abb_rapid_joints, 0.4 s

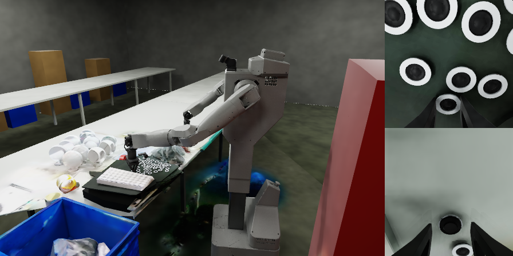R joints -53 -73 89 91 13 1 55, 464 -473 23, 0 1 -100, 92 39 0, 41. L joints 58 36 -72 -57 -31 -33 72, 716 286 76, 0 0 -100, -58 81 0, 25. Torso joints -228. Base. Head -8 60. Camera 151 1704 911, 11 -93 -34, -99 -12 0
T_ROB_R: MoveAbsJ [-53.2,-73.0,89.5,91.0,13.5,0.7,55.5], vmax, fine, tool0;
T_ROB_R: g_MoveTo 41.3;
T_ROB_L: MoveAbsJ [58.5,35.6,-71.6,-56.6,-31.4,-33.4,71.9], vmax, fine, tool0;
T_ROB_L: g_MoveTo 24.8;
Set_torso [-228.0];
Set_base [0.0,0.0,0.0];
Set_head [-8.1,59.7];

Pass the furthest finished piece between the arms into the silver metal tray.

T_ROB_R: g_MoveTo 42.7;
T_ROB_L: MoveAbsJ [58.5,35.6,-71.6,-56.7,-31.3,-33.2,71.4], vmax, fine, tool0;
T_ROB_L: g_MoveTo 18.3;
Set_base [0.0,0.0,0.1];
